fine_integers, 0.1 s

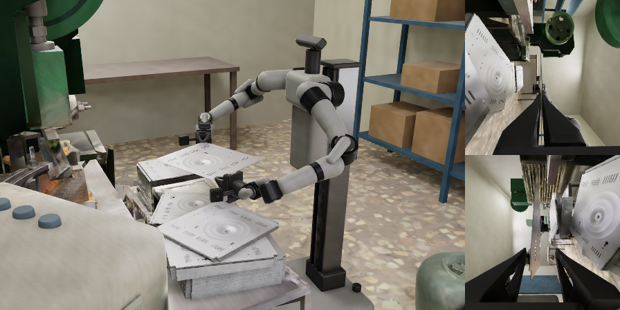R 386 -176 44, 35 94 -1, 0 -1 -100, 49. L 444 182 49, 38 -92 4, -1 4 100, 2. Camera 942 1624 695, -34 -88 -34, -93 36 0
38640,-17613,4406,-15623,2818,-2834,4925,44392,18157,4929,15108,3039,3074,214

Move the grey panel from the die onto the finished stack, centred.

38691,-17561,4461,-15624,2847,-2852,4897,44233,18068,4748,15126,3040,3008,0
